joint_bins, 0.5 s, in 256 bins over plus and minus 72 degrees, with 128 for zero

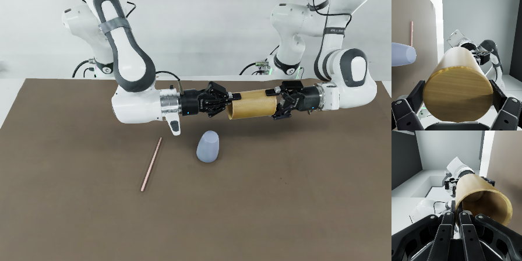R joints 21 14 5 -114 103 106 -40, 487 88 280, -12 99 2, 0 2 -100, 6. L joints -25 -5 20 -141 -92 96 46, 476 174 241, 12 -99 -2, 0 -2 100, 88. Camera 1035 -52 876, -59 3 -81, 2 100 2

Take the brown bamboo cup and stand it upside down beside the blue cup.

128 128 128 128 128 128 128 1 128 128 128 128 128 128 128 255
